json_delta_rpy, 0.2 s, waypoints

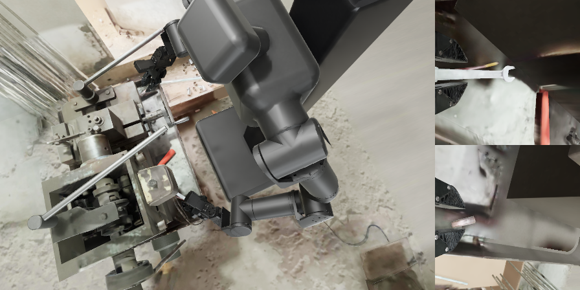R 301 -387 57, 60 3 -80, 20 -97 12, 30. L 311 191 27, 45 -49 -75, -80 -59 -10, 30. Camera 196 272 1164, -9 -22 -97, -92 38 0

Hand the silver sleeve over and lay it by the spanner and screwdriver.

{"right": {"position": {"x": -0.2, "y": -0.1, "z": -0.3}, "rotation": {"roll": -0.1, "pitch": 0.1, "yaw": 0.0}}, "left": {"position": {"x": 0.1, "y": 0.0, "z": 0.0}, "rotation": {"roll": 0.0, "pitch": 0.0, "yaw": 0.1}}}
